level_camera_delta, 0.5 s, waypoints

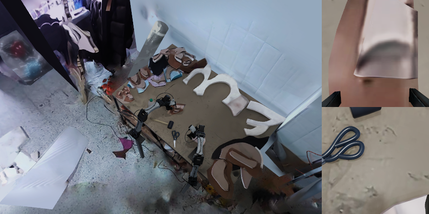R 326 2328 871, -49 76 44, 67 1 74, 98. L 136 2340 1193, 65 75 11, 14 3 -99, 59. Camera 2525, 0 89 45, 100 0 0

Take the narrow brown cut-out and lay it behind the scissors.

R500500500500500500501 L534521345500561500496
